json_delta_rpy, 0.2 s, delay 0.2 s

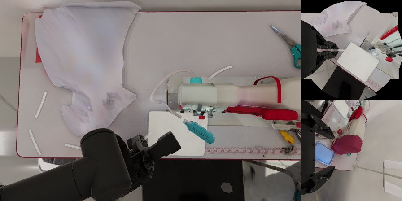R 262 -441 204, 74 32 -59, 38 -92 -2, 108. L 225 246 81, 23 -3 -97, -82 -55 -17, 9. Camera 301 194 850, 7 3 -100, 1 -100 -3

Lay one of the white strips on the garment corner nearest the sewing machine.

{"left": {"position": {"x": -1.3, "y": -11.3, "z": 0.1}, "rotation": {"roll": 0.1, "pitch": -1.3, "yaw": -1.8}, "grip": 0.00}}
